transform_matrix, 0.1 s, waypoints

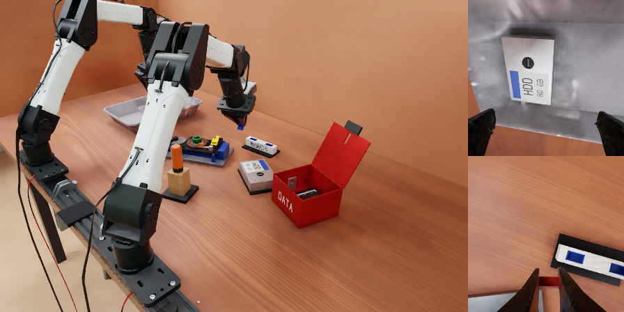R 512 -10 88, 43 15 -89, 38 -93 3, 17. L 469 373 123, 16 6 -99, -99 -1 -16, 86. Camera -183 -695 521, 60 62 -50, 72 -70 0
right matrix: 0.821 0.376 0.430 0.512 0.347 -0.926 0.147 -0.010 0.454 0.029 -0.891 0.088; gripper: 0.017
left matrix: 0.017 -0.987 0.159 0.469 -0.998 -0.007 0.060 0.373 -0.058 -0.160 -0.985 0.123; gripper: 0.086

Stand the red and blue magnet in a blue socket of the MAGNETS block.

right matrix: 0.685 0.213 0.697 0.534 0.164 -0.977 0.137 -0.060 0.710 0.021 -0.704 0.108; gripper: 0.000
left matrix: 0.011 -0.987 0.158 0.469 -0.998 -0.002 0.059 0.373 -0.058 -0.158 -0.986 0.123; gripper: 0.087
